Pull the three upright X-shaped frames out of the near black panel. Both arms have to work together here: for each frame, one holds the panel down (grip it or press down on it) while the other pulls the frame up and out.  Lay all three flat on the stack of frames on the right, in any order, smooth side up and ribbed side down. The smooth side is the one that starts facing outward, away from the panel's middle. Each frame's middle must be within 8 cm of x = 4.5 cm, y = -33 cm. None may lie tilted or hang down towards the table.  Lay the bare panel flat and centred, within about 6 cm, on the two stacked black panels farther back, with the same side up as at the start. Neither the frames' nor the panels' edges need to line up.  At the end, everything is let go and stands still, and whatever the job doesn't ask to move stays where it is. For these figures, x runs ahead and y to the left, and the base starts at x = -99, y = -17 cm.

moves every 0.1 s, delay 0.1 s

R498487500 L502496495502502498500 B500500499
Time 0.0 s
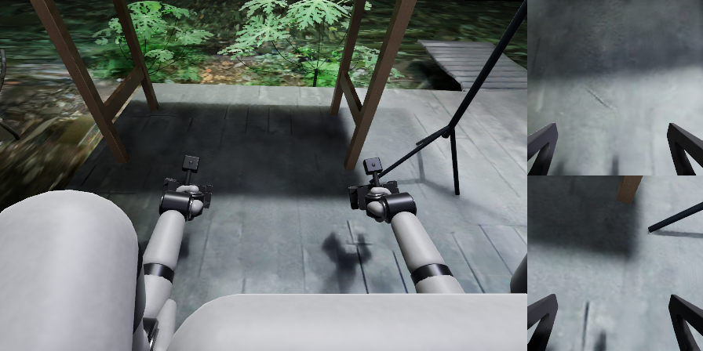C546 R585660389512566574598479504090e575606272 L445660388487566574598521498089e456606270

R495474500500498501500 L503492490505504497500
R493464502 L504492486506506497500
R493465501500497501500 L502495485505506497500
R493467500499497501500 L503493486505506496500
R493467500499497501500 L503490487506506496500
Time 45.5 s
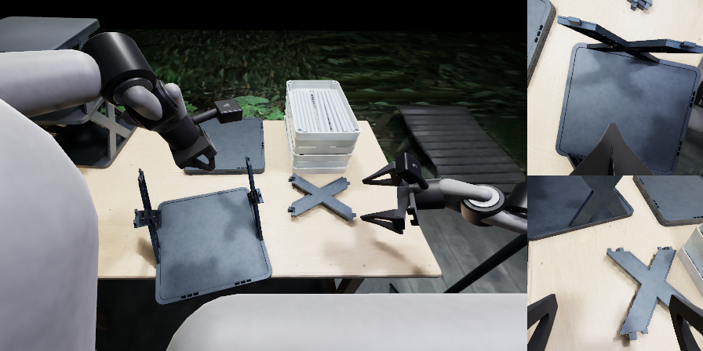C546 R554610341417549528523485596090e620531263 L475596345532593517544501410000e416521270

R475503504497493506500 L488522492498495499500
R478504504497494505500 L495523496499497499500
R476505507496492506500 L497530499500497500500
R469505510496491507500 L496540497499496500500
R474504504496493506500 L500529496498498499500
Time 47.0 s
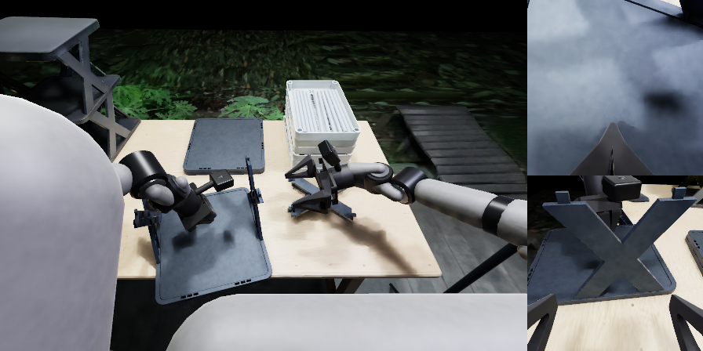C546 R516617352404524487486500599090e601565286 L470637342532593520554499416000e416543274

R484504504500494501500 L500508500
R482501501500495502500 L501508499
R486501501500496502500 L501506499
R491502501500496501500 L501505499
R491503499500496501500 L500505499
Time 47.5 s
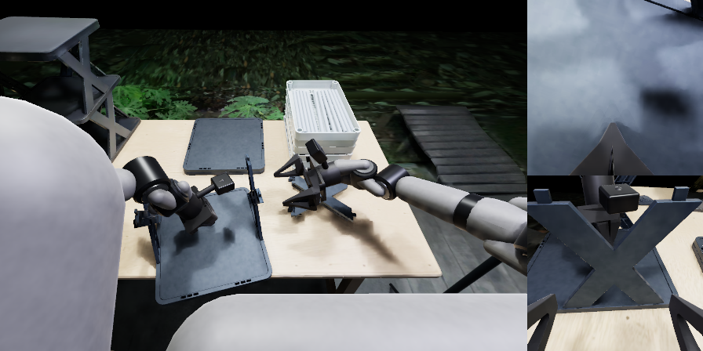C546 R510618354404522481480500598090e594570290 L470640343532593520554499416000e417544275

R491502499500497501500 L501504499
R491501499500497501500 L501504499
R492502499500497500500 L501504499
R495501499 L501504499
R498500499 L501504499
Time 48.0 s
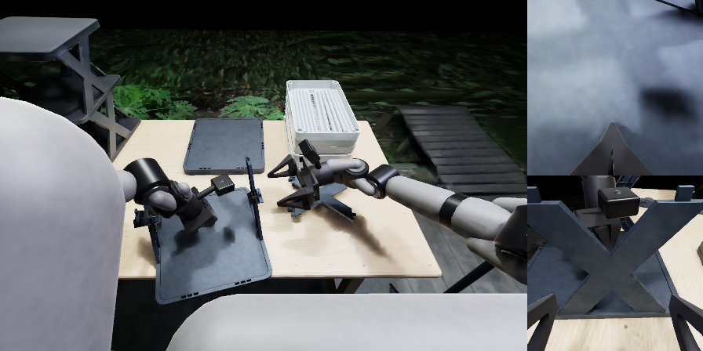C546 R507619355405521477477501597090e591571292 L470641343532593520554499416000e417545275

L501504499
L501504499
R499500498 L500504498
L500504498
L500504498
L500504498
L500504498
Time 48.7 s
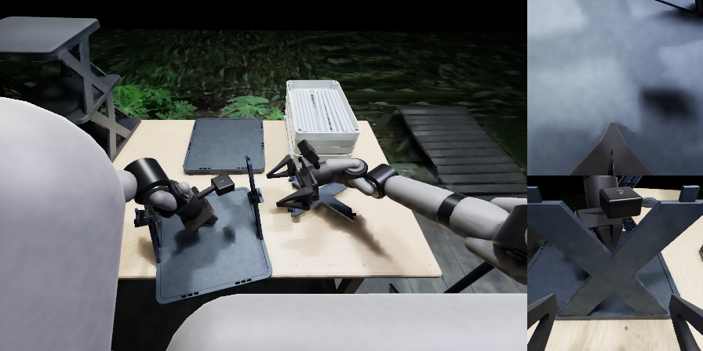C546 R507619354405521476476500597090e590572292 L471641343532592520554500416000e417545275

L500504498
L500504498
L500504498
L500504498
R489505497499500504492 L500504498
R479510494498500508492 L500504498
R474512490497500507495 L500504498
R475511490498500504500 L500504498
R480505494 L500504498
R482502497 L500504498
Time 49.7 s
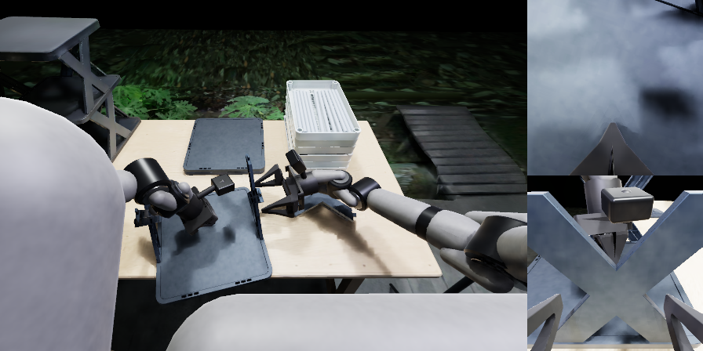C546 R497623351404513475475501597081e584578292 L471641343532592520554500416000e417545275

R490501498500501500492 L500504498
R495500499500500500492 L500504498
R499500501500501500485 L500504498
R499500501500501500485 L500504498
R499500500500501500485 L500504498
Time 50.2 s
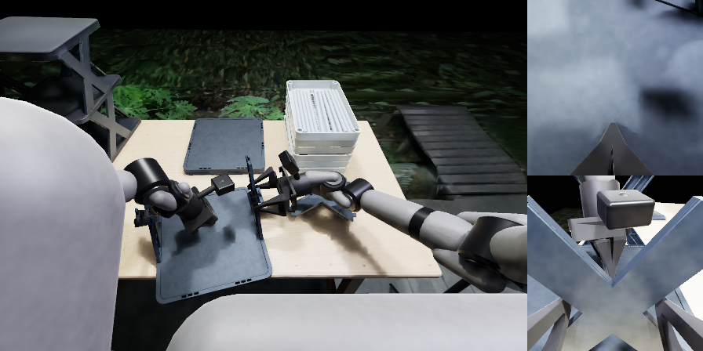C546 R494623351404513476476500597063e582579292 L471641343532592520554500416000e417545275

R500500501500501500485 L500504498
R500500500499500500485 L500504497
R500500500499500500485 L500504497
R499499500500500500485 L500504497
R499499499500500500492 L500504497
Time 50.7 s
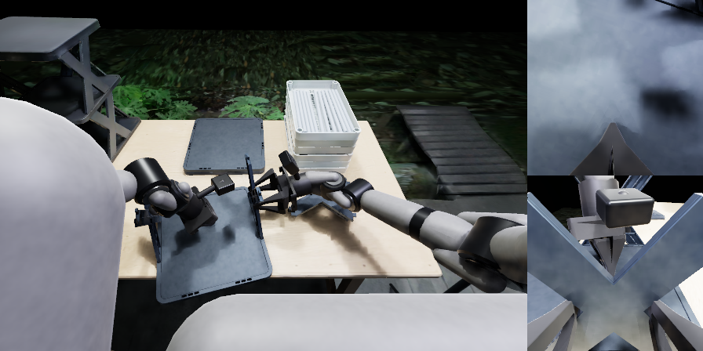C546 R494623351404513476476500597054e582578292 L470641343532592520553500416000e417545275

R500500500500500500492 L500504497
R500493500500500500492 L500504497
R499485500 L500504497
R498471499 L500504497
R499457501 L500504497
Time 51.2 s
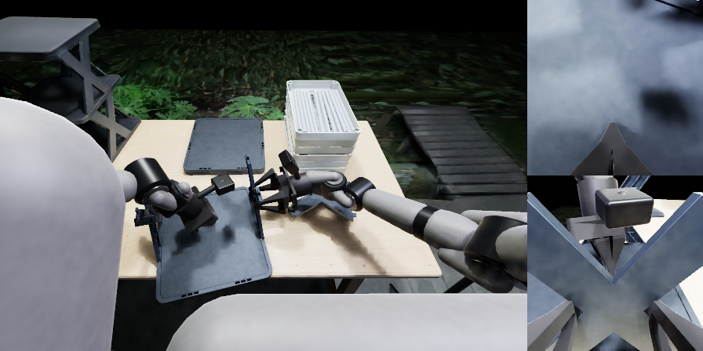C546 R494621351404514477477502597054e584577292 L471641343533592520553500415000e417545275

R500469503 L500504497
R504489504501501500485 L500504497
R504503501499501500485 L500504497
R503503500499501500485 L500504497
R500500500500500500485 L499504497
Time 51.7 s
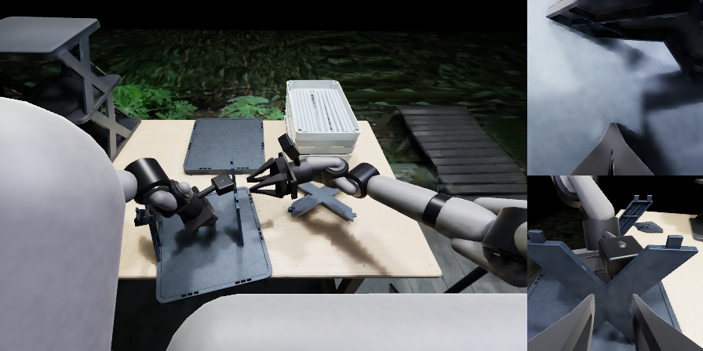C546 R493611351404512476476499597027e588573293 L471641343533592520553500415000e417545275

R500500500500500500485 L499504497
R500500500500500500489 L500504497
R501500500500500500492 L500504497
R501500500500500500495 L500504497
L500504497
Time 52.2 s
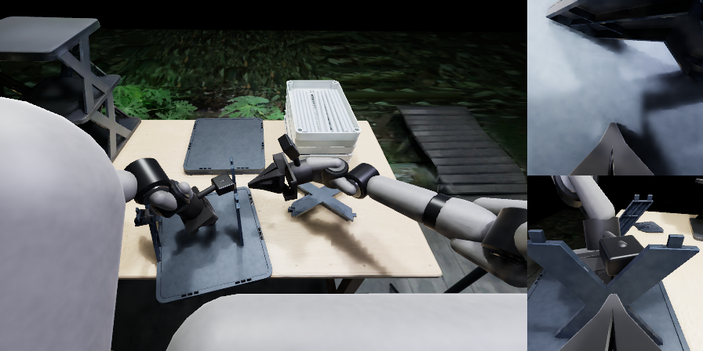C546 R493611351404512476476499597000e588573292 L471641343533592520553500415000e417545275

L500504497
L500504497
L500504497
L500504497
R500504499500501499540 L500504497
R501508498500502499540 L500504497
R501510497500503499540 L500504497
R502512496500503498540 L500504497
R501510496501502498540 L500504497
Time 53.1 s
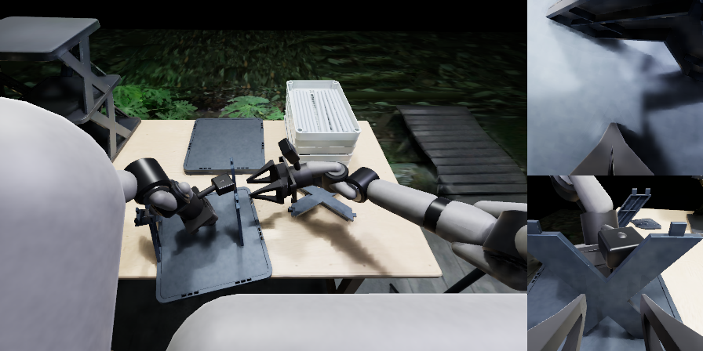C546 R493615350403513479479501598050e588574292 L471641343533592520553500415000e417545275

R500506497501501499533 L500504497
R499503497502501500516 L499504497
R499504497502501499505 L500504497
R499506496501501499500 L500504497
R499505497 L500504497
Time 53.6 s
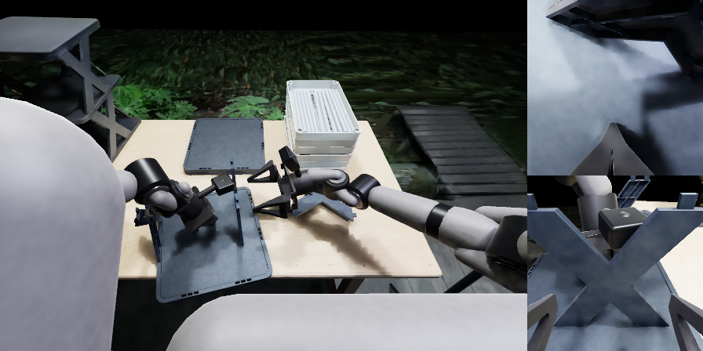C546 R494619350403515482482501598090e589575291 L471641343533592520553500415000e417545275

R499502497 L500504497
R499500498 L500504497
L500504497
L500504497
L499504497
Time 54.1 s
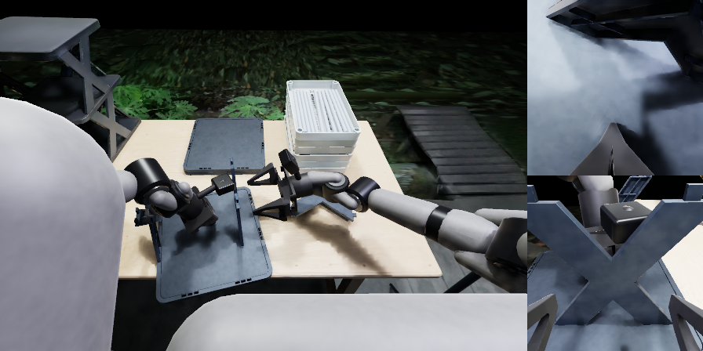C546 R494620349403515482482501598090e589575290 L471641343533592520553500415000e417545275

L500504497
L500504497
L499504497
L500504497
L500504497
L500504497
L499504497
L500504497
R490503499500501501492 L500504497
R483506497500501502492 L500504497
R482506495499500503500 L500504497
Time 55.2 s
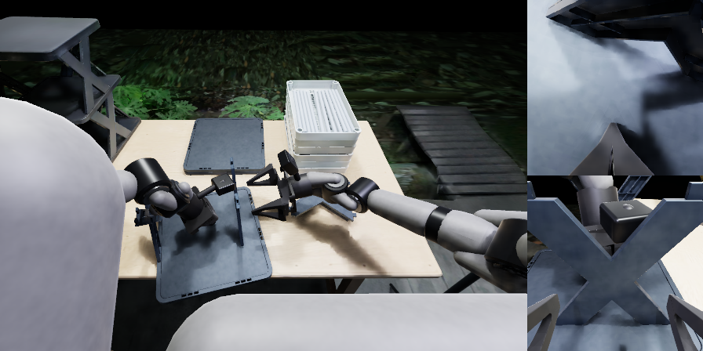C546 R492620349403515483483499599084e588576290 L471641343533592520553500415000e417545275

R485505497 L499504497
R489504500 L500504497
R490502500 L500504497
R492502499 L500504497
R494503500 L499504497
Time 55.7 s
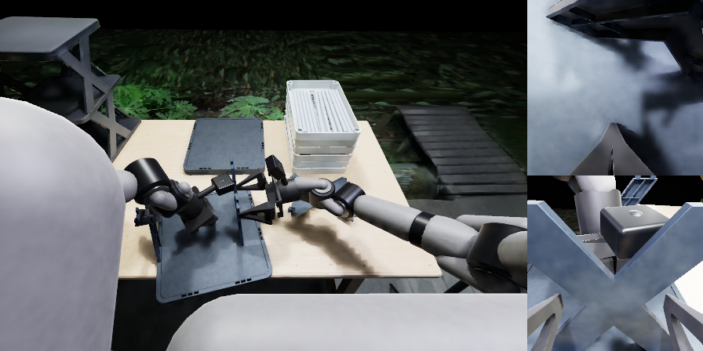C546 R486621347402513483482499598081e584579290 L471641343533592520553500415000e417545275

R494504500 L499504497
R493504500 L500504497
R493504499 L500504497
R494503500 L500504497
R497503500 L500504497
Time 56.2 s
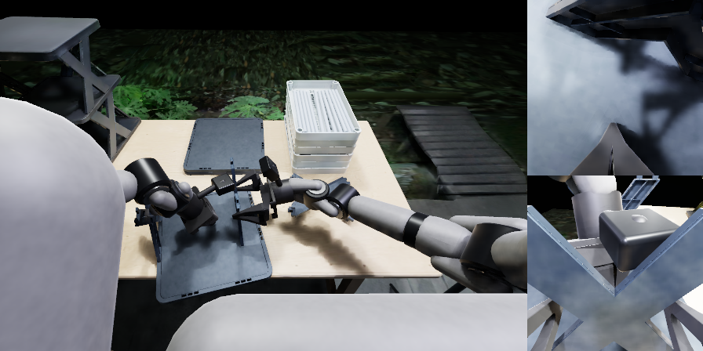C546 R482621346402512483482499598081e582580291 L471641343533592520553500415000e417545275

R499503501 L500504497
R500503501499500500492 L499504497
R500503501499500500492 L499504497
R500503501499500500485 L500504497
R501502501499500499485 L500504497
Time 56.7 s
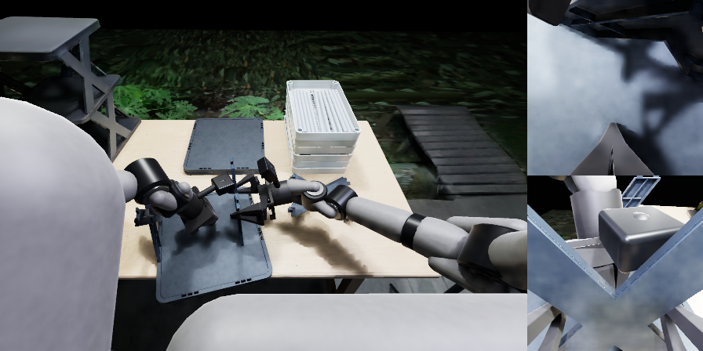C546 R481622346402512483483500598070e582580291 L471641343533592520553500415000e417545275

R501501501499500499485 L499504497
R501500501500500500485 L499504497
R500500501500500500485 L500504497
R500500500500500500485 L500504497
R500499500500500500492 L500504497
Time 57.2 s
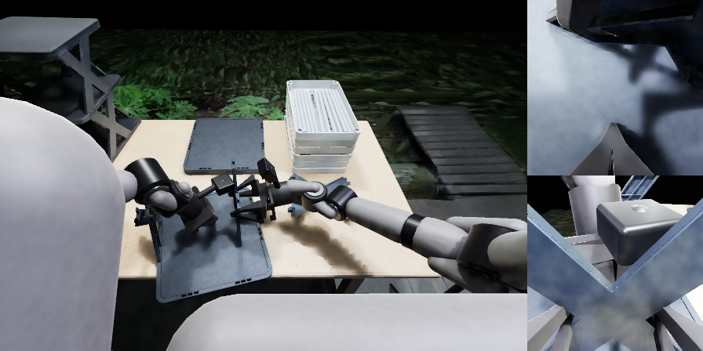C546 R482623346402513483483500599058e582580291 L471641343533592520553500415000e417545275

R500499500500500500492 L500504497
R500499500500500500492 L499504497
L499504497
L500504497
L499504497
L499504497
L500504497
L500504497
L500504497
L500504497
L499504497
L499504497
L500504497
L500504497
R505489501 L499504497
R511479502 L499504497
R521473506501500497490 L500504497
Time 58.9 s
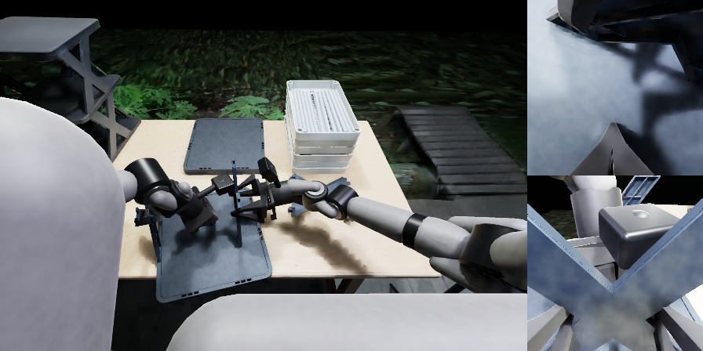C546 R483621346402512482482501598058e583579291 L471641343533592520553500415000e417545275

R528475508501501494490 L500504497
R526481507501501495490 L499504497
R527491509502502490490 L499504497
R530498509501503483490 L499504497
R530498512503503481490 L500489497
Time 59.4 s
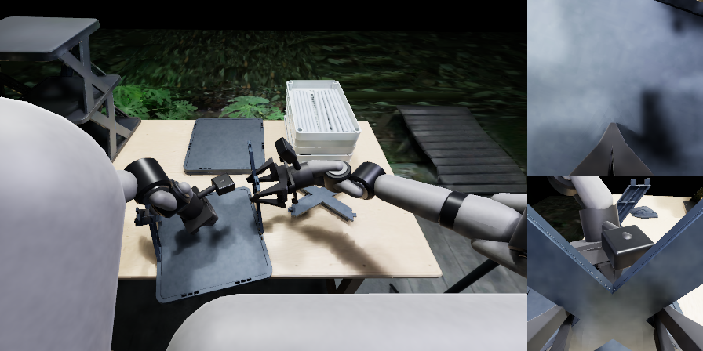C546 R495613348405525483483502599058e594568291 L471641343533592520553500415000e417545275

R528498514504503482490 L500474497
R519500510503502487490 L500471497
R517502506502502487490 L498466502
R521505507501502485490 L497463501
R519502507502502487490e506486499 L499468500
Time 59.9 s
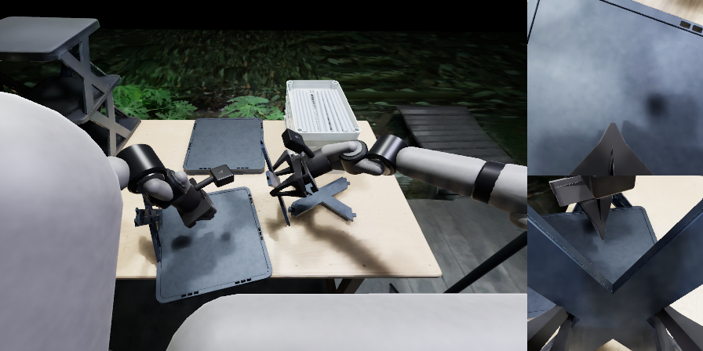C546 R506614353414550488488503599058e599555292 L471631342532593520554500416000e416539273

R519499510503502487490 L498466501501500499500
R520501509503502485490 L498464498501501497500
R518500508502502487490 L497469498
R519499509503502487490 L494466502503503495500
R521502509503502484490 L496463499504505492500
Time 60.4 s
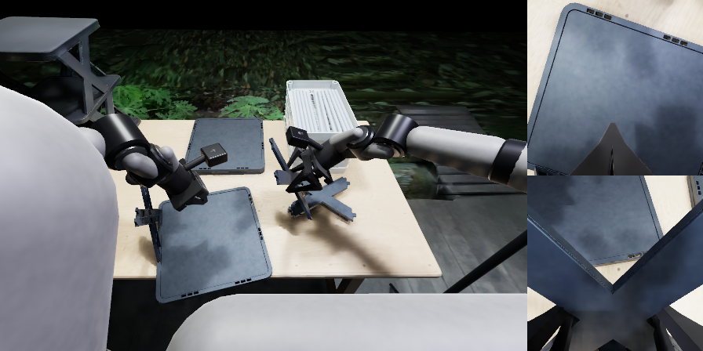C546 R516615357428569493492503600058e601548293 L469617342535591521553500415000e414529268

R518501508502502487490 L494470499503503494500
R519499510503502487490 L492471500504503493500
R523503510502502483490 L495468498505506489500
R525505510502503480490 L486467497506506488500
R522504511502503480490 L481470497505505488500
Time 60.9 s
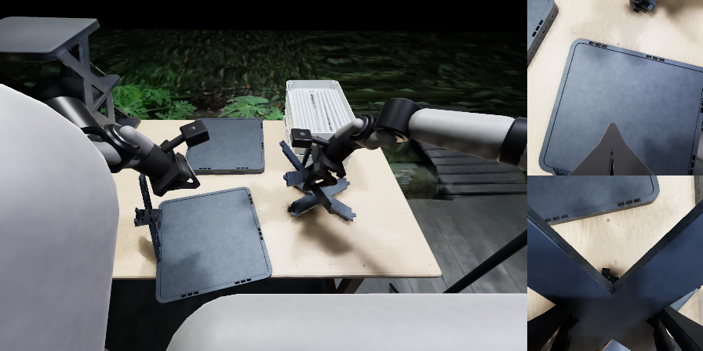C546 R528618361449586498498501600058e599541294 L467602342551582525545499411000e413519259

R518507509501502480490 L473477495505505488500
R517510507501503480490 L467483493505506489500
R512511505500503481490 L463490491503505490500
R509511504500503483490 L464494490502504490500
R505507504500502488490 L474497492502503493500
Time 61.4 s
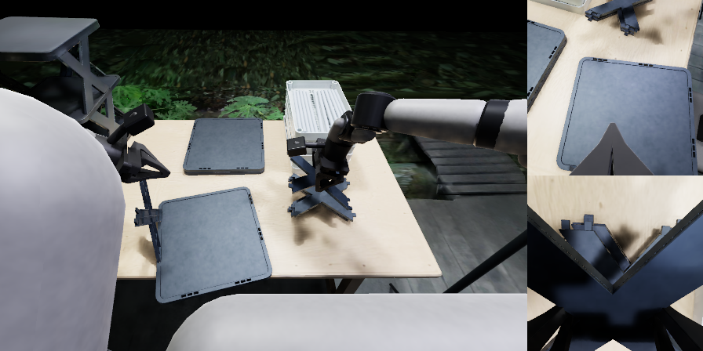C546 R537623364482598500504500600058e592537299 L453593340570567526535499406000e413513251

R505507503500501488490 L474499493502503494500
R509510504500503484490 L471498492502505492500
R506509503500502487490 L473499494501503494500
R501513503500501490490 L475501493501503493500
R504518505500502489490 L475500493503505490500
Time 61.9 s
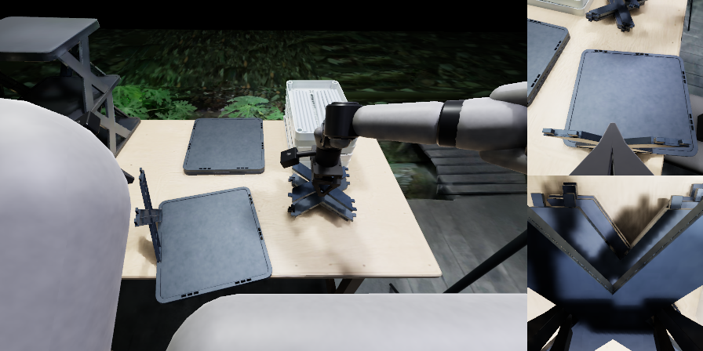C546 R540629365504600500507500600058e583538304 L438593337578558524530499405000e412516252

R504523503499502492490 L470509494503504489500
R498524500 L478516494502504489500
R498515500 L491520496502503489500
R501505501 L496521497502502490500
R500499502501499500514 L500519499502502492500
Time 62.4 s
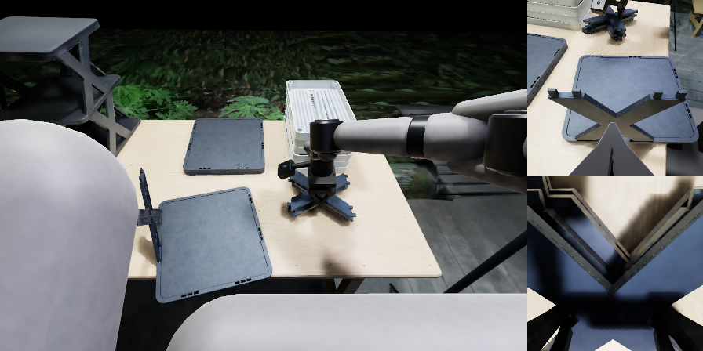C546 R541638366513599498510501600057e576543307 L427600334588542522525499403000e410528258

R500499503501499500511 L502517500502501493500
R500491503501499500508 L504513501502501494500
R500484502 L504512501501501495500
R496471500501499502500 L504509501501501496540
R493465496500500503500 L503506501501501497540
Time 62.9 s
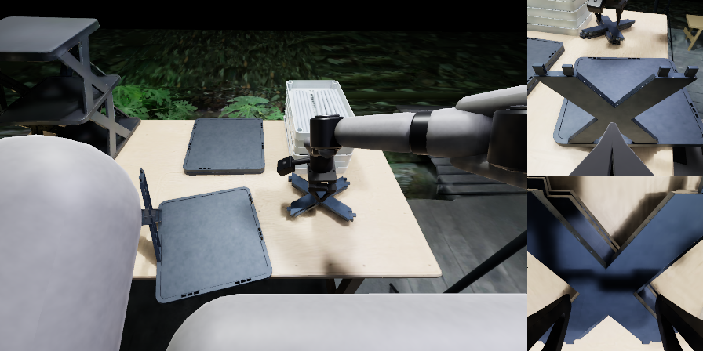C546 R540634367512599500508499600068e577541306 L427608334592533522524499403004e410540262

R493465495500500503500 L502504501501500497540
R482477495500499507500 L501502502502500497540
R469489494500498512500 L501503501501501497540
R468496493500498513500e509513498 L502503501501501498534
R467500490499498513500e508516498 L502502501501501498518
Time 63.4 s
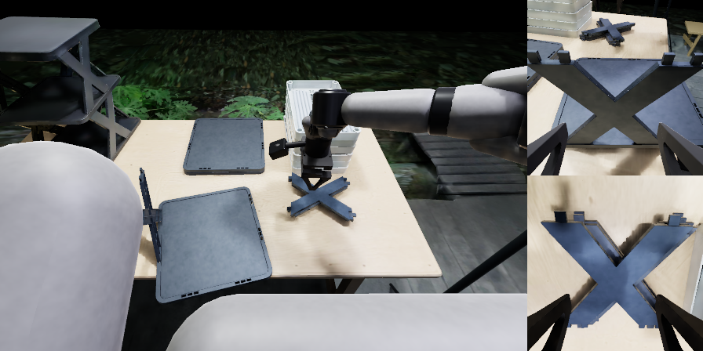C546 R531621365500600501506499600068e581535305 L427612334593529523524498403078e411545263

R468501490500498512500 L502501501501501498507e499508497
R466499491501497512500 L501501502e498508496
R463500488500497513492 L504503498500501498500
R463501488500498512492 L503505496
R462503486499499511485 L502502499
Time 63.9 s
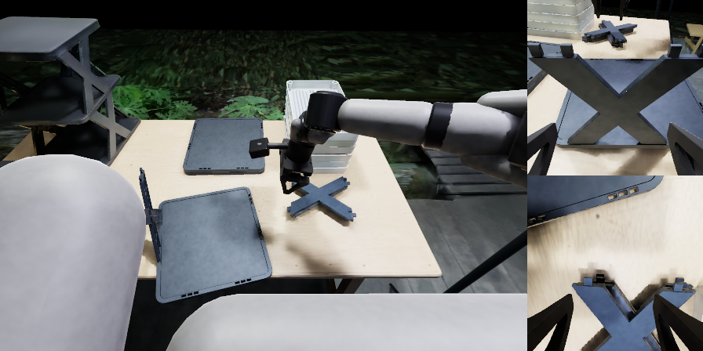C546 R515621361479598502503499600061e582542305 L427614334593526524525500403089e411549262

R475502490499499507485 L502499501
R472500489500498507485 L501498501500501498500
R468501488500499509485 L501499500
R461503484499499511485 L501500501
R472503486499498507485
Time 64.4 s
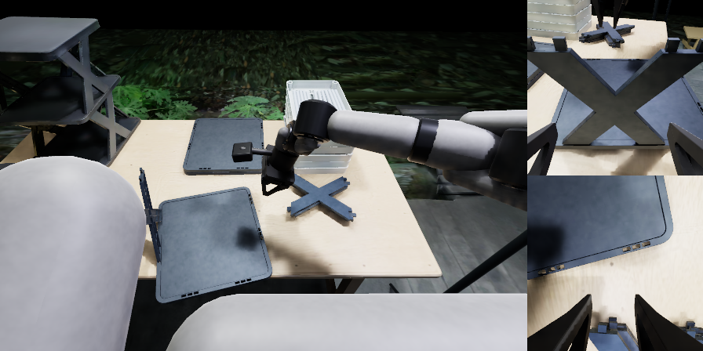C546 R501623356467594501502499600030e581549305 L428616334594525523524499403089e411551262

R473501489500499507485 L501498501
R468500489501499509487 L501499501501500499500
R461502483499498511491 L501499501
R472501486499498507494
R474501488499499506500 L500497501
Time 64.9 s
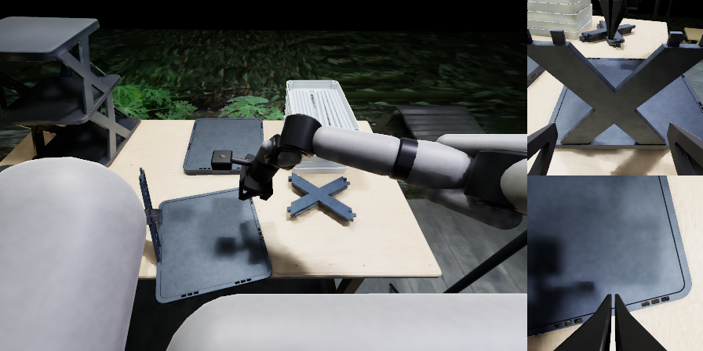C546 R487625351455589500500500600001e577558304 L428617334594524523524499403089e411552262

R468501488500499508500 L500498502501501499500
R461503484499499511500 L501499501e500507497
R474502489499499507500 L501500501e499506496
R478507492500500505500 L503504497
R473510494501501506500 L502505497498500499500
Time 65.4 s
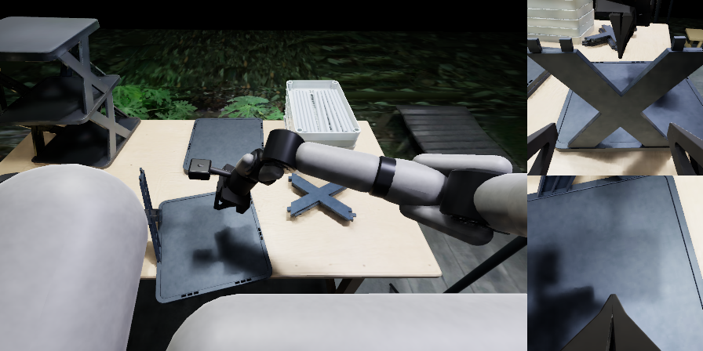C546 R473625345444583498497500600000e572565303 L428616335594522524524501403089e411554262

R466513490500500507500 L501503499
R472518491499499504500 L501502500
R481520497 L501502500499501499500
R487519500e485513495
R489515499e488511495 L501501499
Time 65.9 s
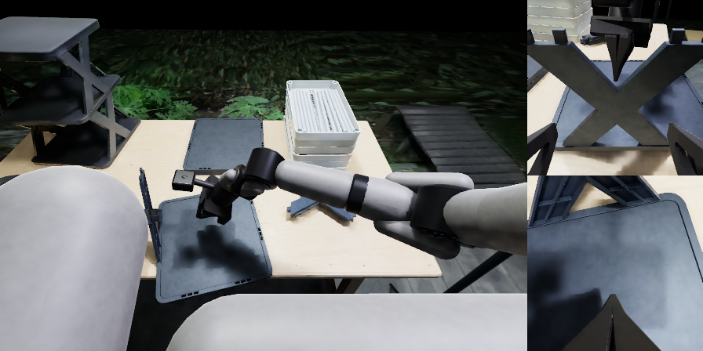C546 R462633343439580499498499600000e564571302 L428617335595522523524500403089e412556262

R489513496 L501501499499500499500
R494506499
R498505499 L501501500
R499507499 L500501500
R500510499 Le500506496
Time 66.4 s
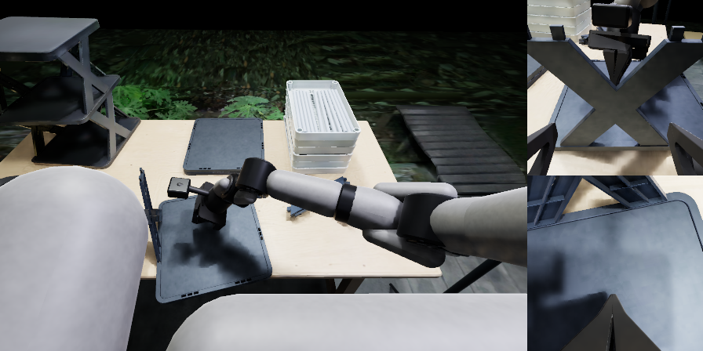C546 R459638342439579499498499600000e561574301 L429618334595521523524499403089e412556262

R500509500 L500501500e500506496
R499508500 L503504497500501499500
R499508500 L501503498
R499506499
R501506499 L499499501
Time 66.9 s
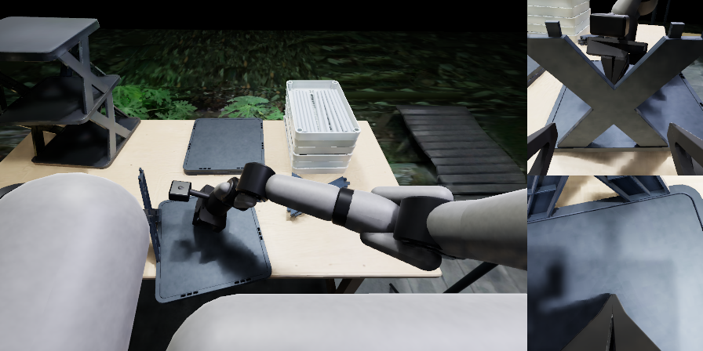C546 R458640343439579499497499600000e560575300 L429619334595520523523499403089e412558261

R502506498 L499499502
R503506498 L499499501
R503506498
R502505498
R501505498
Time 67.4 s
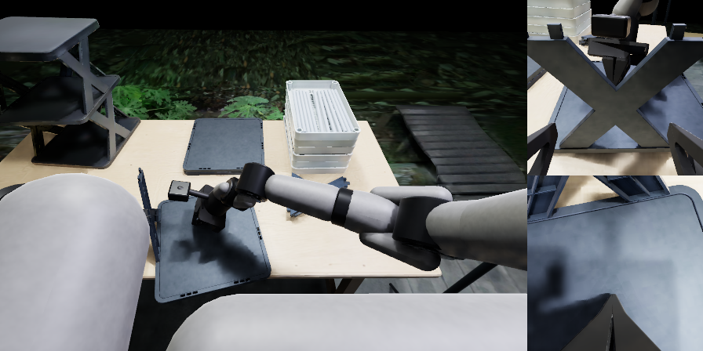C546 R458640343438579499497499600000e559576300 L429619334595520523523500403089e412559261

R502505498
R502504498
R503504499
R503504499
R503504499
R503504499
R503504499
R503504499
R503504499
R503504499 L511507501501499496492
R503504499 L521514502501498492492
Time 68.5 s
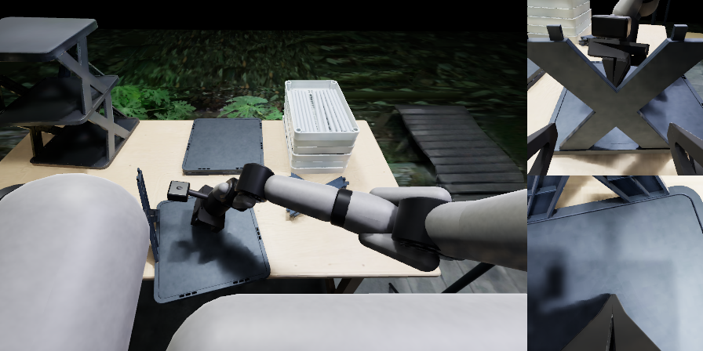C546 R458640343438578499497499600000e559576300 L429619335595520523524500403088e412559261

R503504499 L527513503501498492495
R503504499 L525508503501498495500
R503504499 L520501506
R503504499 L519498507
R503504499 L511497505502500500492
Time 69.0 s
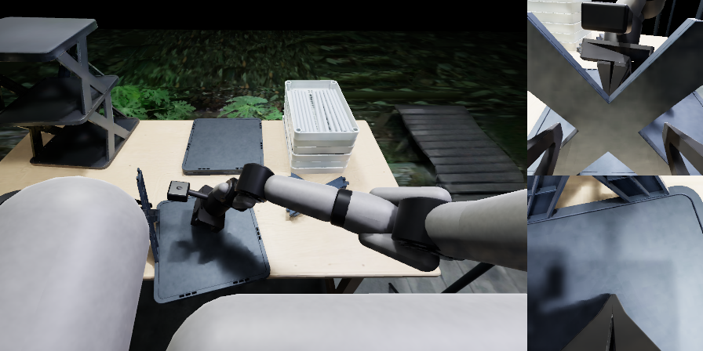C546 R458640343438578499497499600000e559576300 L439624336596512525526498403081e414564261

R503504499 L505497503501500500492
R503504499 L501497502501500500485
R503504499 L501497502501500500485
R503504499 L501498501501500500485
R503504499 L501498501501500500485
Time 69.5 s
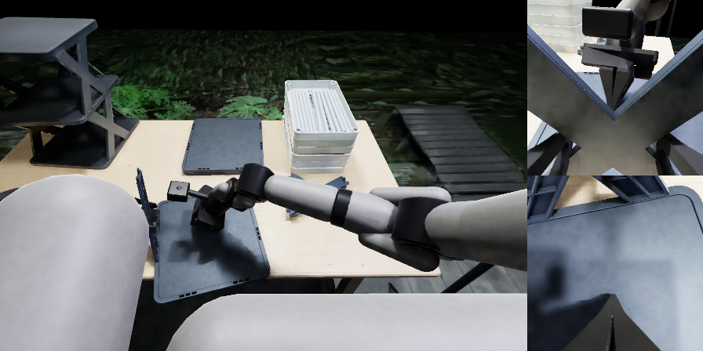C546 R457640343438578499497499600000e559576300 L441623337596512526526499403062e414564261

R503504499 L501498500501500500492
R503504499 L501499500500500500492
R503504499 L501492500500500500492
R503504499 L502485500
R503504499 L502473499500501500485
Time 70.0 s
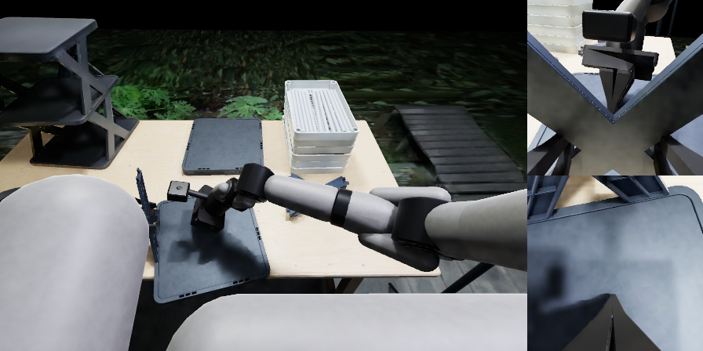C546 R457640343438578499497499600000e559576300 L441622337596512526526499404058e413562261

R503504499 L500463500500501500485
R503504499 L494473503501499501492
R503504499 L493489504501498501492
R503504499 L498499502500499500492
R504504499
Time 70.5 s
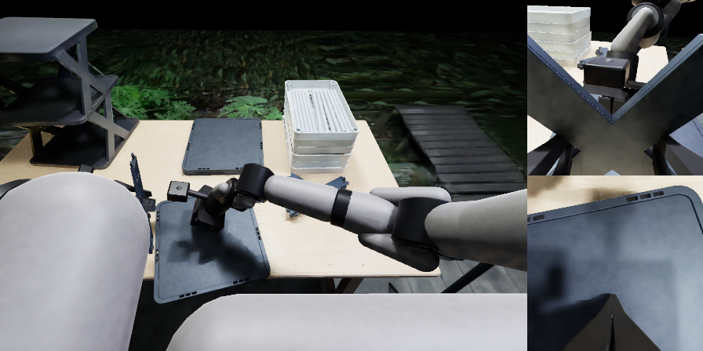C546 R457640343438578499497499600000e559576300 L442612336596512524524500403057e410553260

R504504499
R503504499
R503504499
R504504499
R503504499
R504504499
R503504499
R503504499
R503504499
R510490498
R517477497
R522467499
R511470503
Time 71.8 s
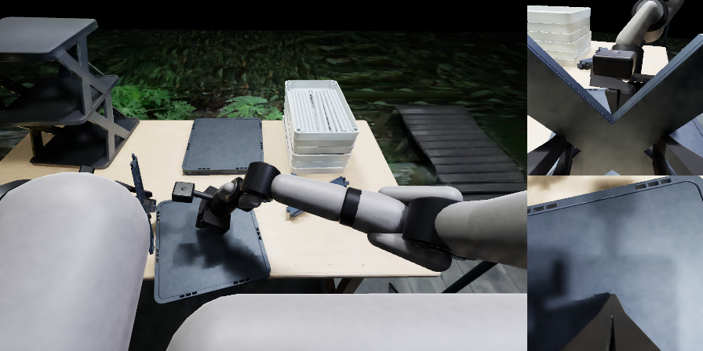C546 R462638340440580498498501600000e564575300 L442612336596512524525499403057e410553260

R515474504
R524475502502500501500
R533473503503500500500
R522480506
R521484504503499499500 L509498502499501505490
